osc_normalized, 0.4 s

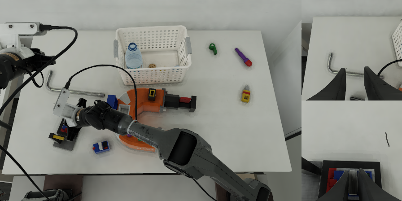R 258 282 57, 17 65 -74, 97 -25 0, 10. L 359 302 306, 66 0 -75, 1 -100 1, 21. Camera 2 5 856, 39 -1 -92, -1 -100 1

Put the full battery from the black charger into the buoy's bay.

[-0.002, -0.010, 0.169, 0.000, 0.000, 0.000, 1.00, -0.012, 0.282, -0.008, 0.007, 0.001, 0.210, 0.51]
